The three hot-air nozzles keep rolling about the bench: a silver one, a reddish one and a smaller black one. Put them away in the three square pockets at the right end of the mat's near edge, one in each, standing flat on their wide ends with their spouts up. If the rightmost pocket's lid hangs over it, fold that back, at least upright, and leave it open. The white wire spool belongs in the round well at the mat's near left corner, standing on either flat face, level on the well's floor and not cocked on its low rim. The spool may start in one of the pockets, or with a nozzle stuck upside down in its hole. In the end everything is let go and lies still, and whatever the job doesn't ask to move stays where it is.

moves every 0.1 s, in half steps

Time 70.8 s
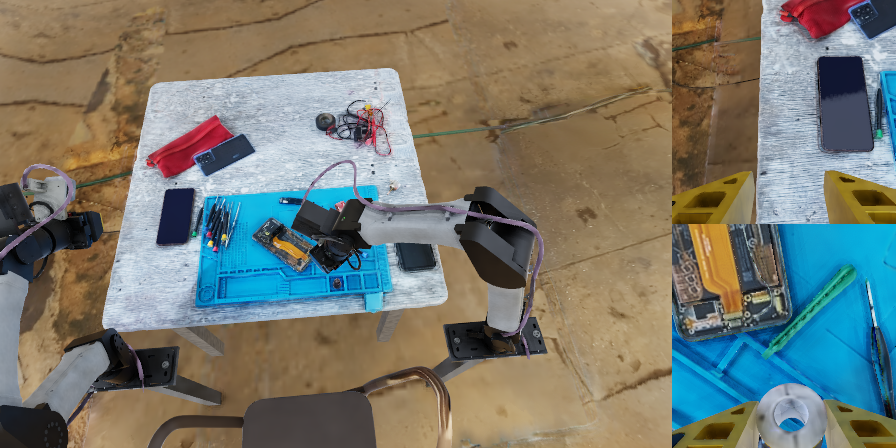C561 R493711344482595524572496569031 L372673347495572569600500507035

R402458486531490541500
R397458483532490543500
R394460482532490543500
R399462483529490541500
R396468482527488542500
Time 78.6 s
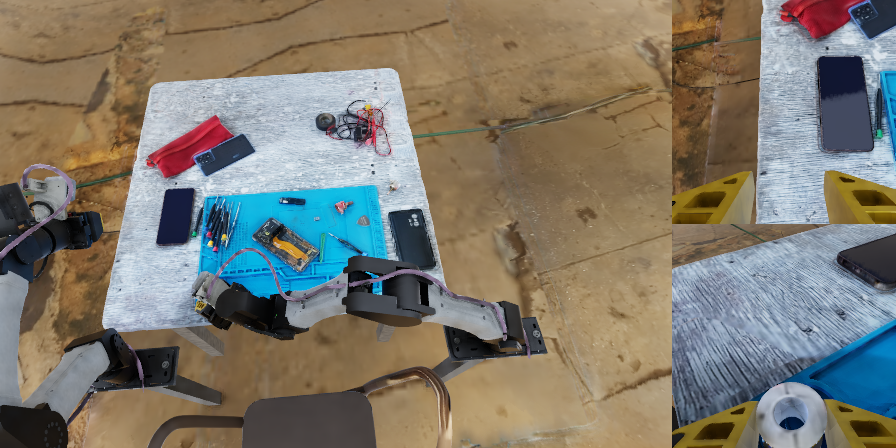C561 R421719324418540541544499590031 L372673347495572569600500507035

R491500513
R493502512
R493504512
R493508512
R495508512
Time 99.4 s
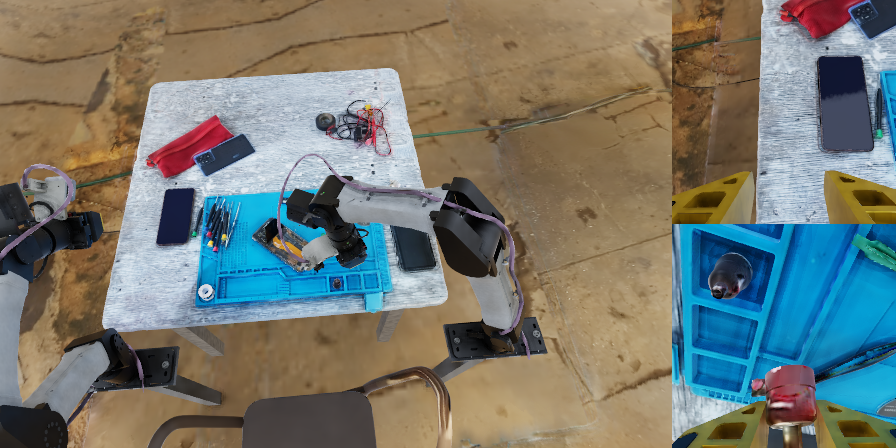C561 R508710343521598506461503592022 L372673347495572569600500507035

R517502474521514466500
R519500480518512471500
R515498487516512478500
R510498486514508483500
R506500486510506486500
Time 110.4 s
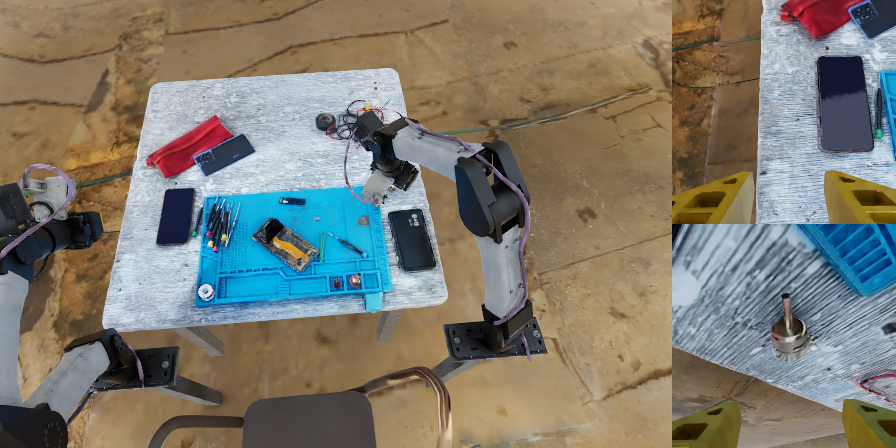C561 R538709401525590535421498561051 L372673347495572569600500507035

R496506487492496500500
R496506487492496500500
R497506484491496499500
R498504486491496499500
R500504487493498498500
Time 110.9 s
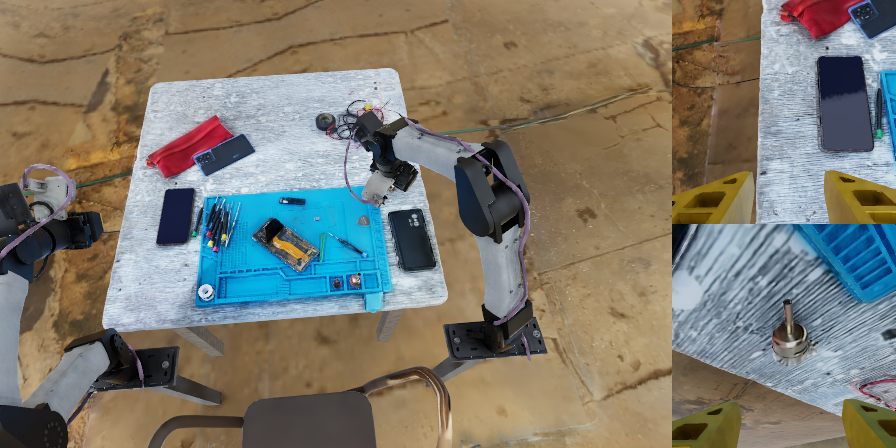C561 R538710400525591534420499560051 L372673347495572569600500507035

R501502491
R499498496
hold
hold
R499496502
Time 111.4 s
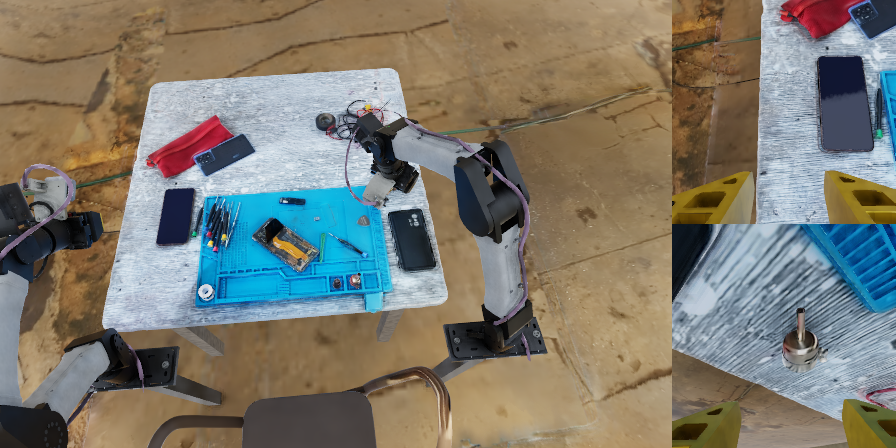C561 R538710399526591532420501560051 L372673347495572569600500507035

R497496505
R497496505
R497496505
R499498502
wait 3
R499504502
R497510505
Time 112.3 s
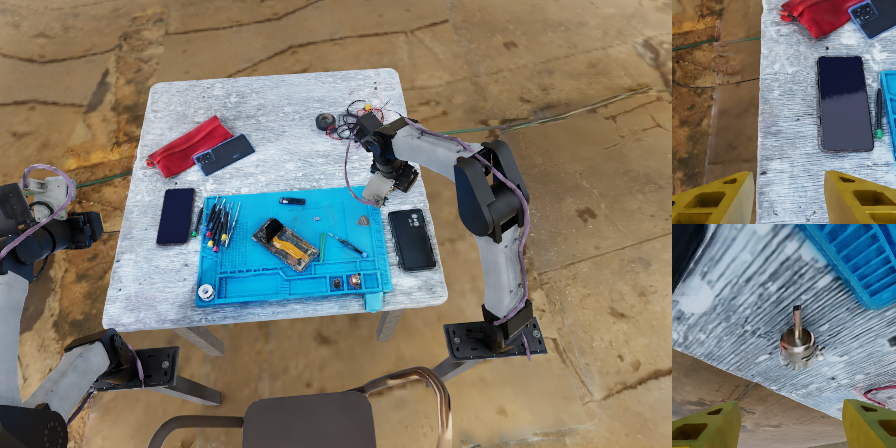C561 R538710399525591532420501560051 L372673347495572569600500507035

R496514507501498502500
R496518507
R496518507
R497518505
R499522502
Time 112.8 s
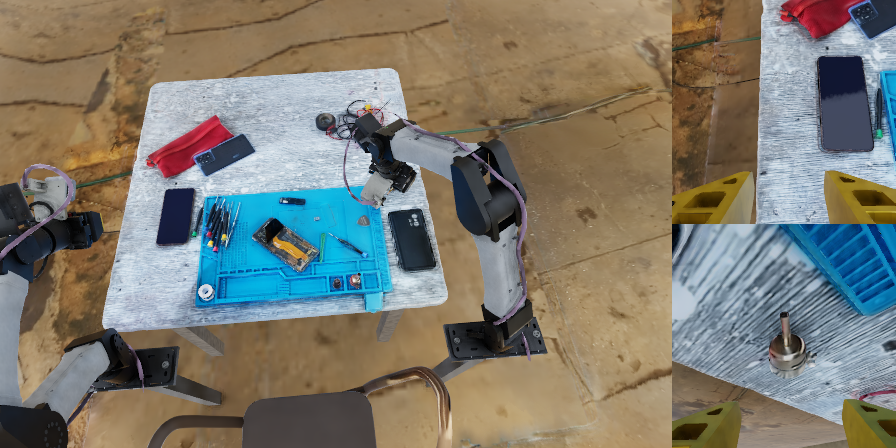C561 R537712401524591533420500560051 L372673347495572569600500507035

R500526500
R501526498
R501528496
R501528498
R501524498
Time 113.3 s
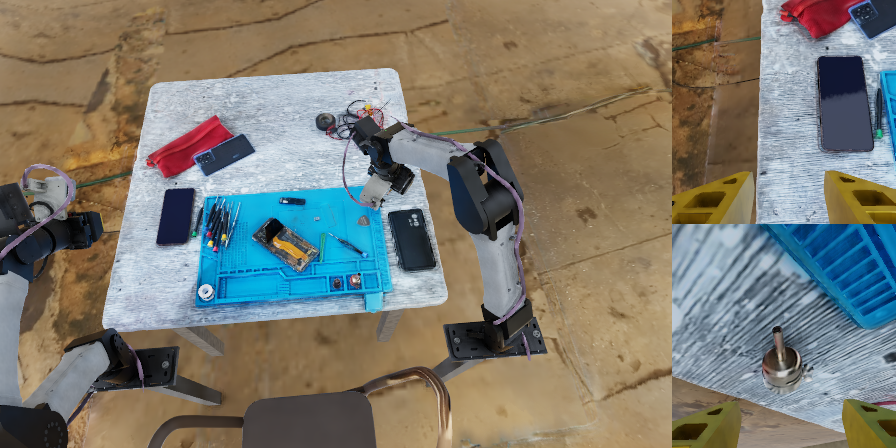C561 R536715402524591534420499560051 L372673347495572569600500507035

R503526495
R503528495
R505528494
R503528495
R505528494
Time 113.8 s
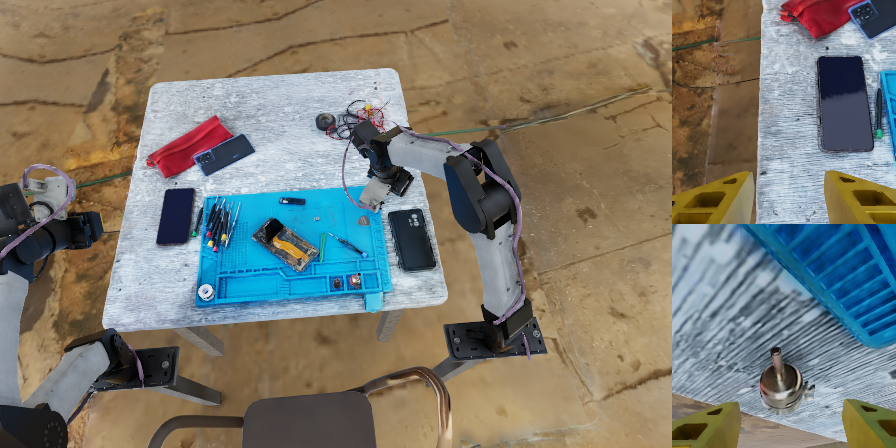C561 R536718402524591534420499560051 L372673347495572569600500507035

R503526495
R504528493
R506528492
R508526491
R504520493
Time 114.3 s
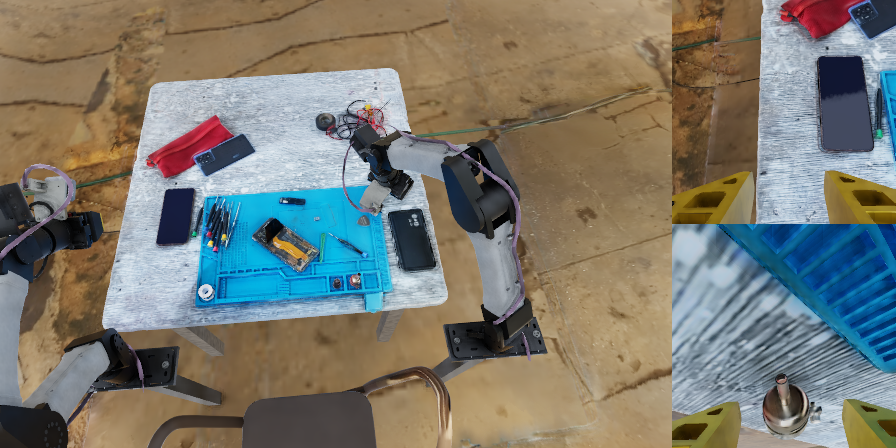C561 R537721401524591533420499560051 L372673347495572569600500507035

R503516495
R503512495
R505512494
R505512494498498499495
R504512493496498499495
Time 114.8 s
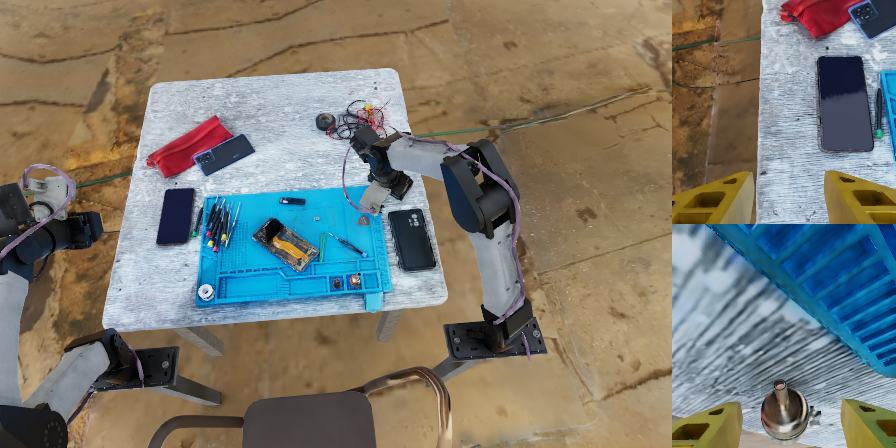C561 R537721401524591534420499560048 L372673347495572569600500507035

R505510494498498499490
R503508497498498499490
R503504497498500499490
R502500499500500500490
R501498502500500500490
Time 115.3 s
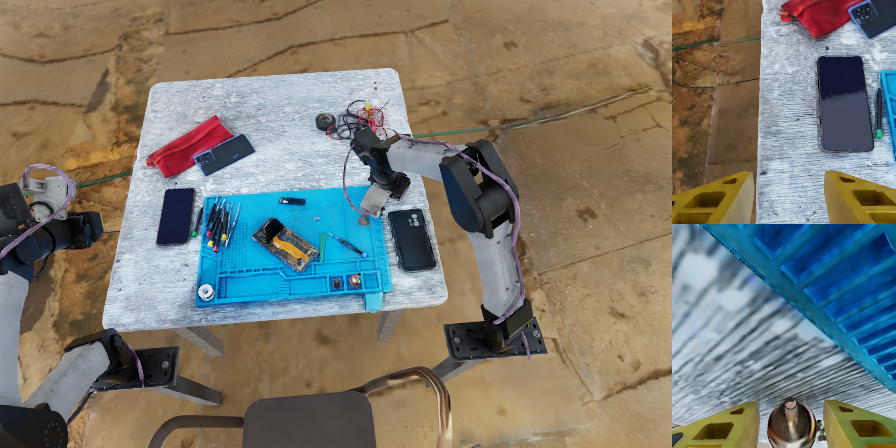C561 R537723400524591533419501559030 L372673347495572569600500507035

R502498501500500500490
R501498502500500500490
R500498500500500500490
R500498500500500500490
R500498500500500500495
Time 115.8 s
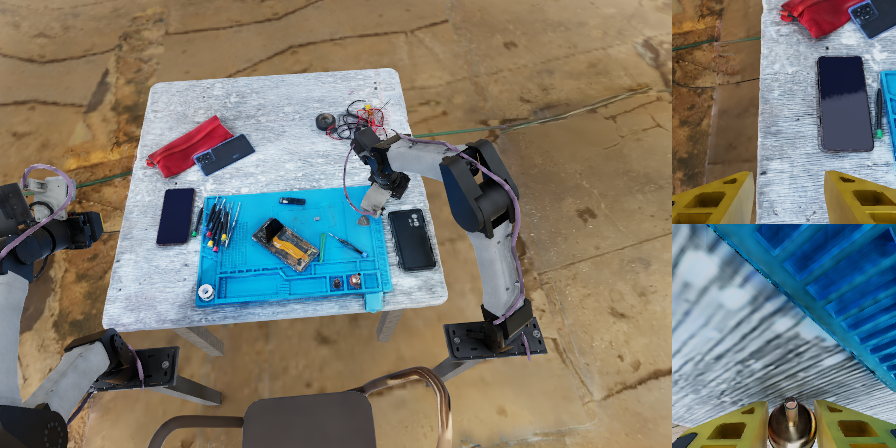C561 R537723400524591532419501559022 L372673347495572569600500507035

R500498500500500500495
R500498500500500500495
R500498500500500500505
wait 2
R501490498
R505482494498500499500
R505472494
R505460494
R494446487497502505500
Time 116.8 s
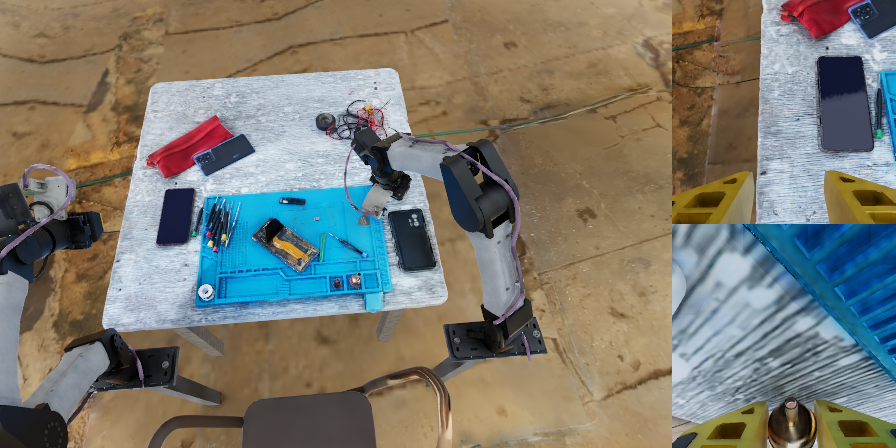C561 R538722399526592529419504559023 L372673347495572569600500507035

R486436481497502509500
R477430459489506518500
R472426442482510524500
R470434423474512531500
R467442412467514535500
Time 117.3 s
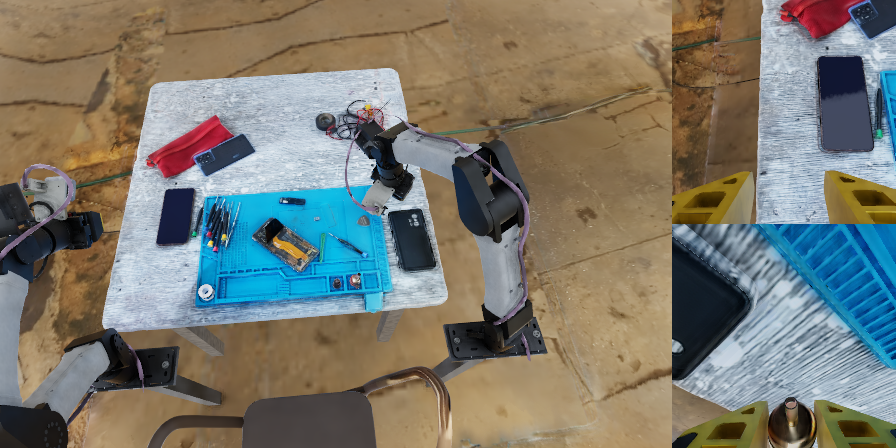C561 R536715391518597518421503562023 L372673347495572569600500507035

R464454402463514536500
R464462396459514538500
R465470392458514540500
R466474389456514541500
R465474392457514543500
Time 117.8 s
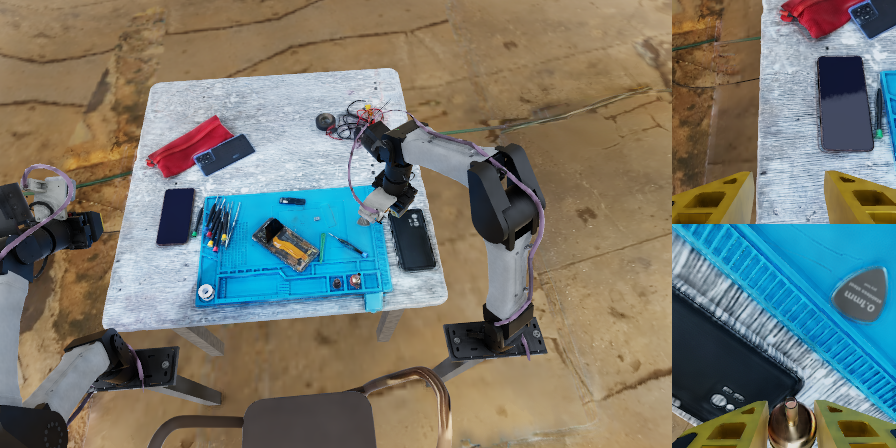C561 R532711374497600493425502567023 L372673347495572569600500507035

R462474397457516543500
R463474398457516544500
R464476402460516546500
R464476411460516548500
R459476421463518549500
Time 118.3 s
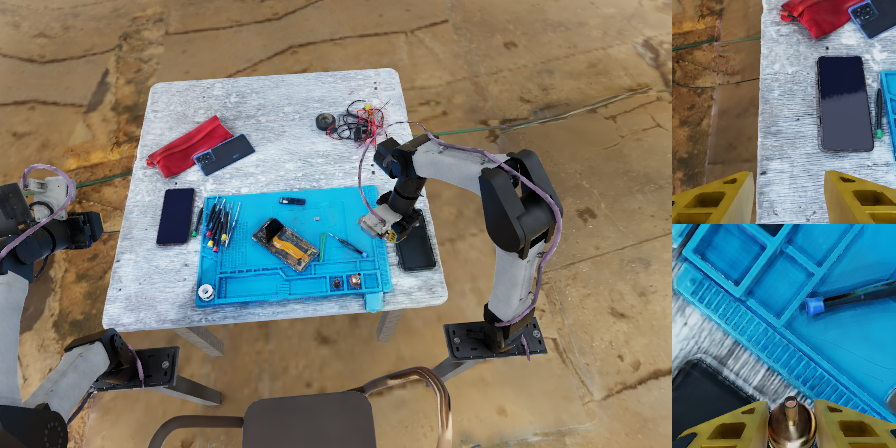C561 R528711356475592469430505571023 L372673347495572569600500507035

R456476430463518551500
R456476432464518553500
R457476434466516552500
R458474438466516554500
R458474444469516556500
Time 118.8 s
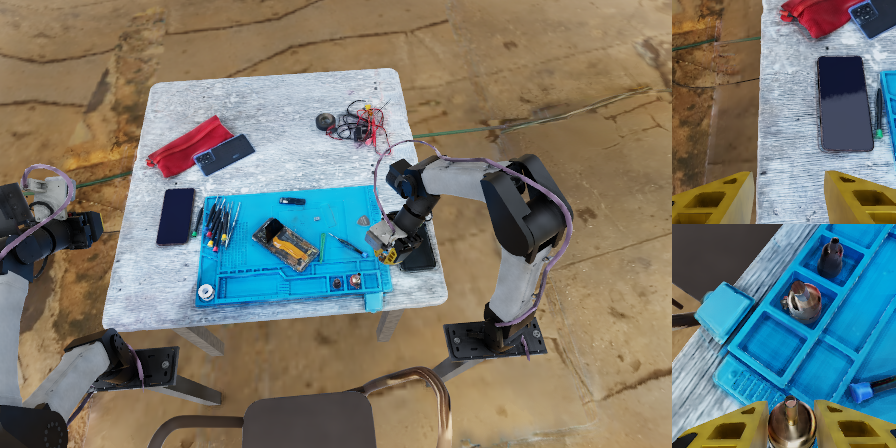C561 R525713342451573453436506576023 L372673347495572569600500507035

R460474452470516553500
R465472467478514544500
R466472477483512541500
R469474482488510535500
R475478480488510531500
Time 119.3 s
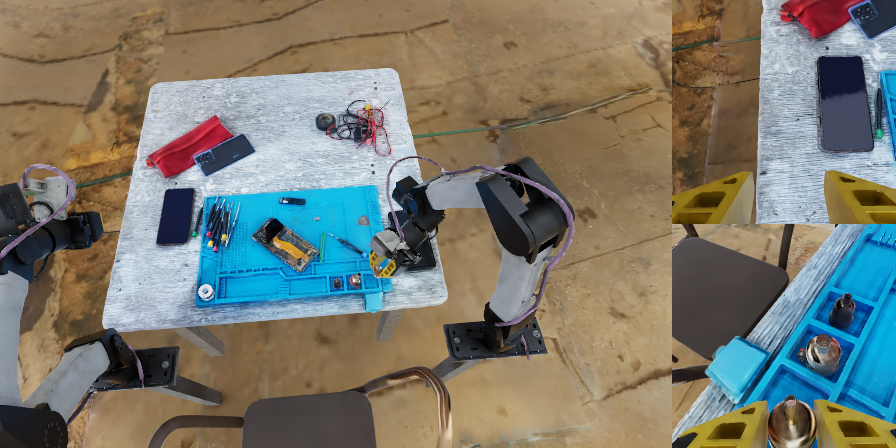C561 R521713335435555448440504580023 L372673347495572569600500507035

R478480482489508526500
R481480485489508524500
R481480487491506524500
R483482484488506522500
R485486484489506520500
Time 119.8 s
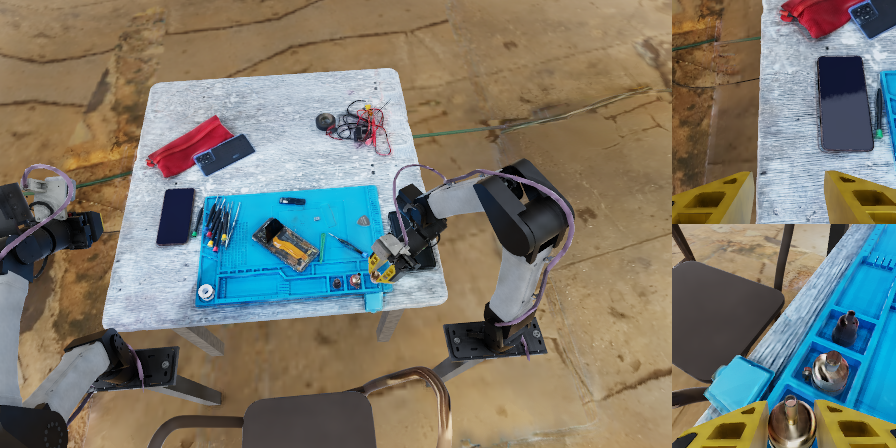C561 R520714332428547448442502582023 L372673347495572569600500507035

R486486490490504516500
R488484493493504512500
R488482495493502511500
R490484495492502509500
R491484492492502507500
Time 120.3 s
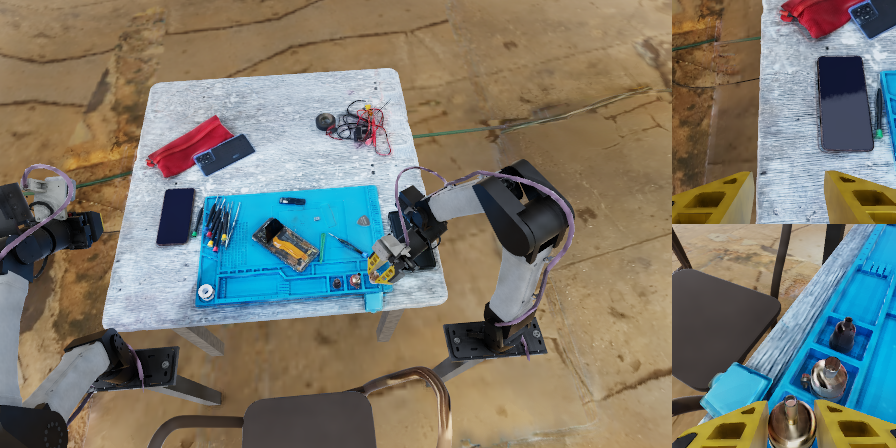C561 R519714332426544449444501583023 L372673347495572569600500507035

R493486492494500506500
R494488494494500506500
R496492493
R498494494
R501498496
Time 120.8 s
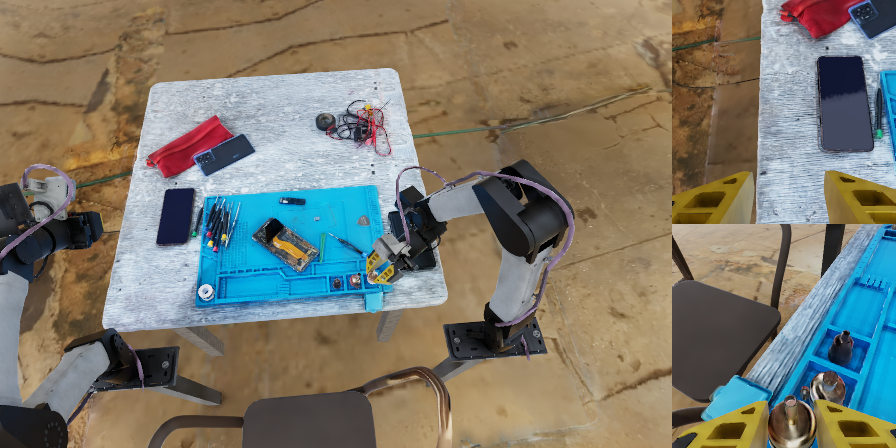C561 R518712331424540448444501583023 L372673347495572569600500507035

hold
hold
hold
R500506500501500498500
R499512502
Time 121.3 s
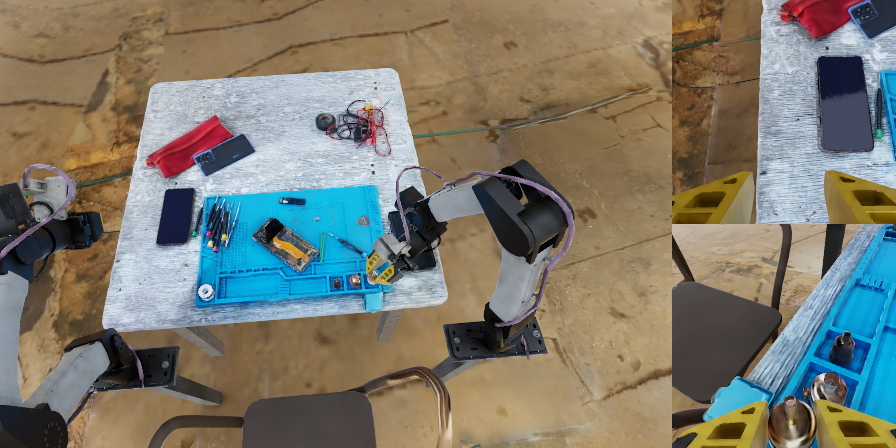C561 R518712331424539448444502583023 L372673347495572569600500507035

R497516505503500497500
R498520507
R497526505
R499528504
R499530504
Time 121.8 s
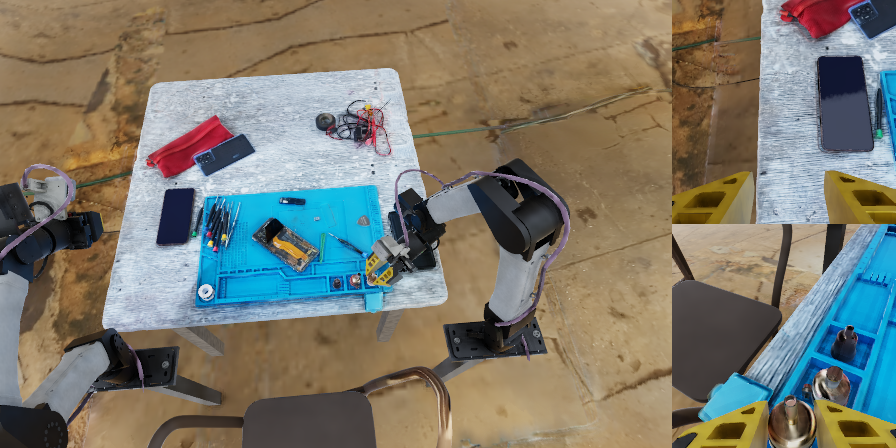C561 R518714331424539448444502583023 L372673347495572569600500507035

R499528504
R500528506
R499526504
R501526504
R501520504
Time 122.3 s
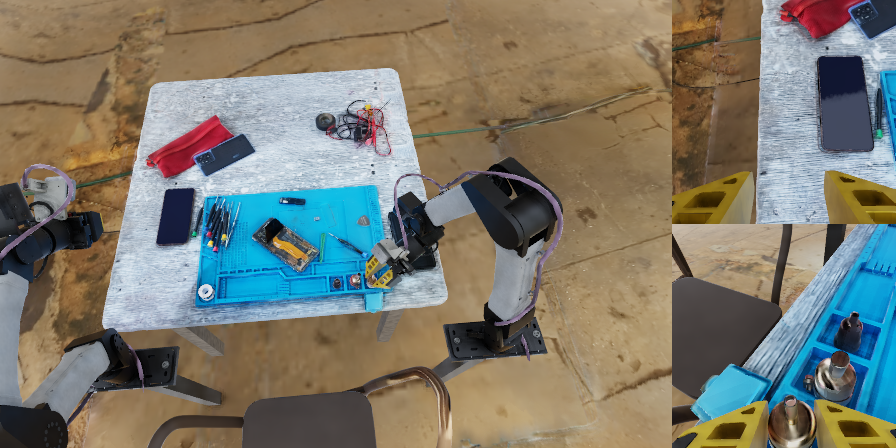C561 R518717331424539448444502583023 L372673347495572569600500507035

R499516504
R500512506
R499512504
R501512504
R501512504
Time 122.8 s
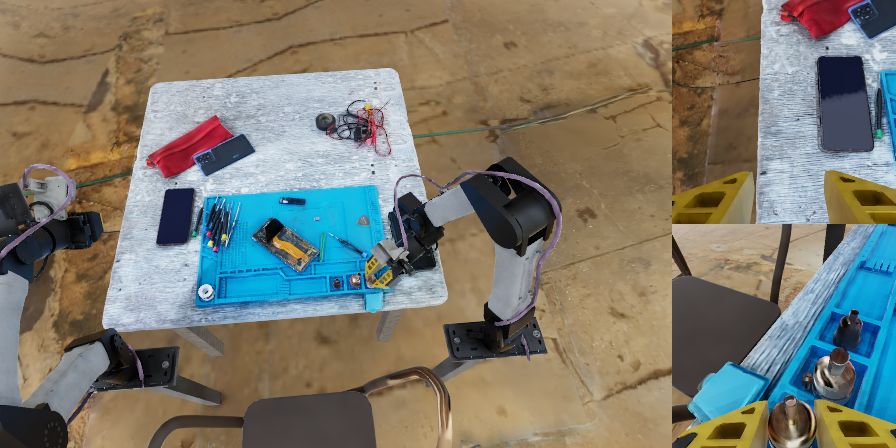C561 R518718331424540448444501583023 L372673347495572569600500507035

R501510504
R501508504
R501506502
R501504502
hold
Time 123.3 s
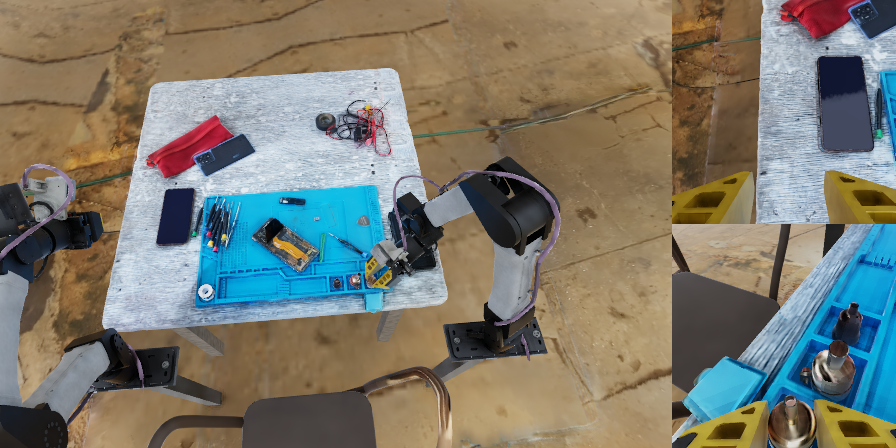C561 R518719331425541449444501583023 L372673347495572569600500507035

hold
hold
hold
R500500500500500500520
R500500500500500500520
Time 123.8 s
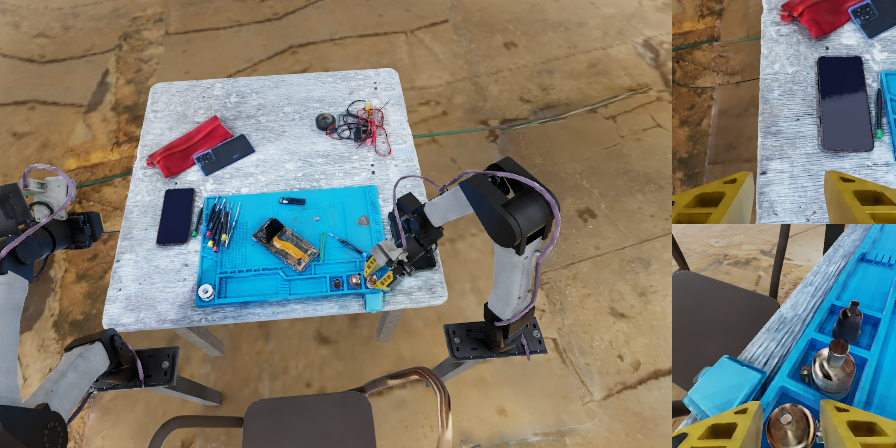C561 R518719331425541449444501583035 L372673347495572569600500507035

R500500500500500500513
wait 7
R501490498
R503480497498500499500
R503468495
R503454497
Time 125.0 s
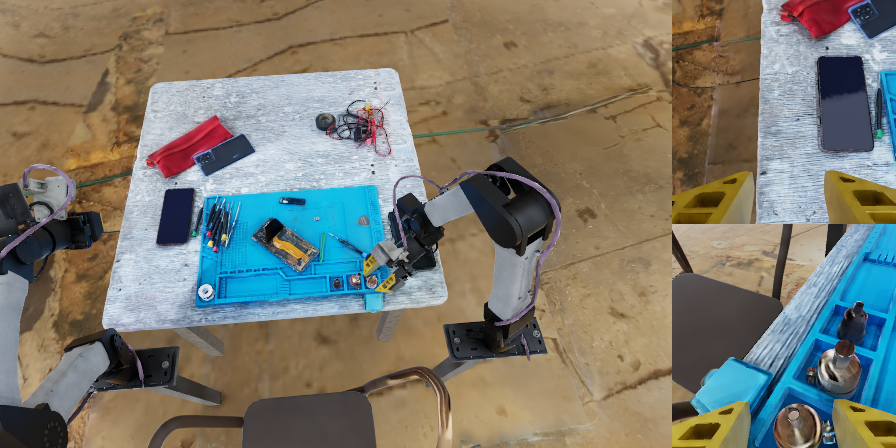C561 R519718331425541448444503583041 L372673347495572569600500507035

R500444500
R499440502
R495442506505500496500
R496444507506500494500
R495438506512500486513
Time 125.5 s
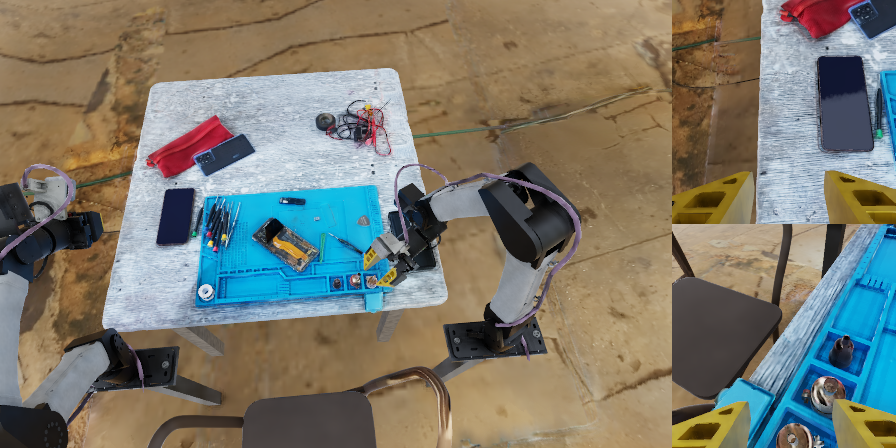C561 R518709331426543449444501583044 L372673347495572569600500507035

R497434505516500478512
R499430504519500473518
R501430504518502469512
R507446502512504471512
R509458501509504474505
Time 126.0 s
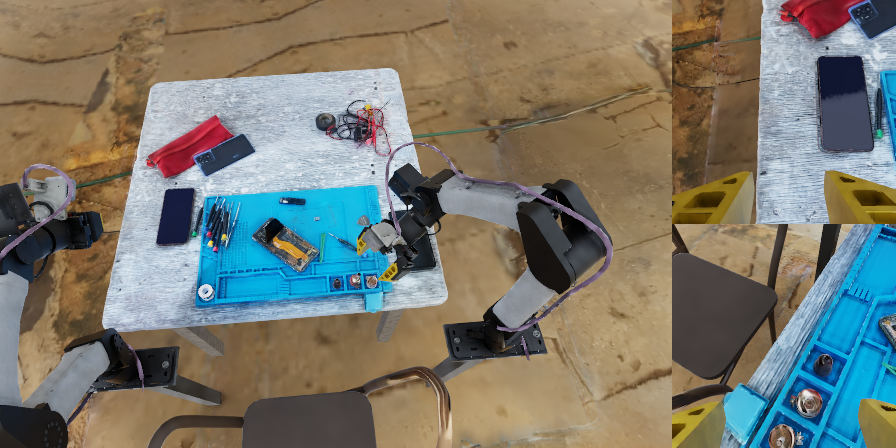C561 R516697332433558454443499582068 L372673347495572569600500507035

R510476499505504482500
R509484501503502489500
R506486500503502495500
R503484503
R499482504506502500500
